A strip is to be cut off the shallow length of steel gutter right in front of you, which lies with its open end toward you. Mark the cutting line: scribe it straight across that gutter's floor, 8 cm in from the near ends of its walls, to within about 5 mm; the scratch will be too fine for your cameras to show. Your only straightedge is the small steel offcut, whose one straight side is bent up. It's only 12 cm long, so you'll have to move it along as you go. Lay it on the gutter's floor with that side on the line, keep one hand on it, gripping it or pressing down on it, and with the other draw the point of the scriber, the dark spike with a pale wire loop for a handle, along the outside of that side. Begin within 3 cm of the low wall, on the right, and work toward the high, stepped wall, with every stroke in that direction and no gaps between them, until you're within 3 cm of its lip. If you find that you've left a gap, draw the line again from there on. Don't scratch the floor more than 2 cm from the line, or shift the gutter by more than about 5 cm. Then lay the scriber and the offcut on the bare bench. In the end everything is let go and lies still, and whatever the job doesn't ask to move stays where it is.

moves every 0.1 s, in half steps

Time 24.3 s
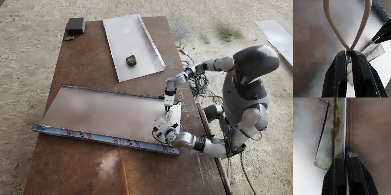C555 R529726381492587451402501518001e571677425 L519714358473554580573457554006e574681311

R494494488 L500508493496500499494
R495494481 L501502498497500500494
R490496464
R487494452
R485496443 L501504498
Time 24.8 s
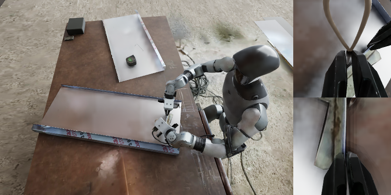C555 R528725374493586449401502517001e569678421 L519714358473555579573457554006e573680311

R483496447 L501504498
R488498460 L501504498
R489500474 L500504497
R493500490 L501504498
R494498495
